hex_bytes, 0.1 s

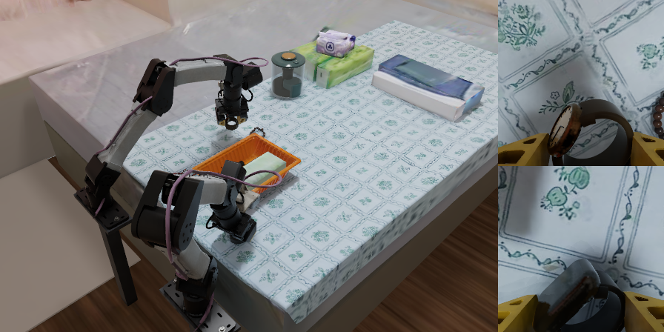R -33 916 834, 20 93 31, 85 0 -53, 50. L -65 873 1294, -6 96 29, 98 0 21, 46. Camera 943, 0 64 77, 100 0 0

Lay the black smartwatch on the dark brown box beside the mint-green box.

800800800800800800E8D82980E76B7DD8117F1FE9
